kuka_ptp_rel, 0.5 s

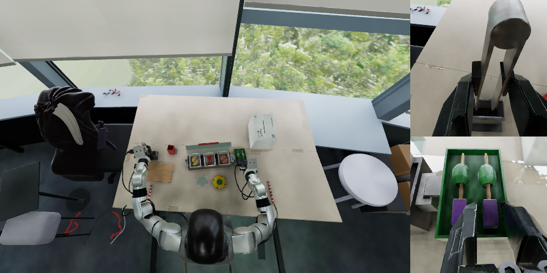R joints -28 -45 9 -1 58 43 -12, 380 -208 45, 82 15 -55, 12 -99 -8, 23. L joints -41 59 3 22 -55 46 5, 418 342 129, 89 13 -44, 18 -98 6, 28. Camera 62 0 1050, 43 2 -90, 3 -100 -1

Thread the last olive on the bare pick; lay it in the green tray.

R: PTP_REL {A1 1.45, A2 -3.64, A3 -6.45, A4 -9.19, A5 8.35, A6 8.38, A7 -6.20}
R: GRIP(24.0)
L: PTP_REL {A1 1.56, A2 -0.81, A3 -1.89, A4 3.10, A5 2.30, A6 -4.44, A7 -4.36}
L: GRIP(26.5)
